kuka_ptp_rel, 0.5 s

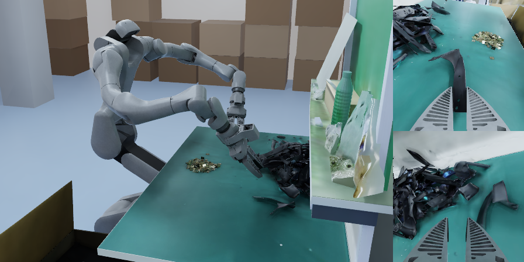R joints -24 -45 -26 -77 85 -73 -14, 682 -243 104, 49 36 -79, 17 -93 -32, 41. L joints 44 82 45 -97 -42 11 -61, 455 246 40, 13 -67 -73, -96 -28 8, 28. Camera 964 -1733 812, -32 88 -34, 94 34 0

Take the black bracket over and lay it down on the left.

R: PTP_REL {A1 -1.58, A2 2.89, A3 6.27, A4 15.59, A5 5.37, A6 8.81, A7 -4.64}
R: GRIP(41.8)
L: PTP_REL {A1 2.10, A2 -1.75, A3 -2.01, A4 1.85, A5 1.67, A6 -0.82, A7 -0.50}
L: GRIP(14.8)
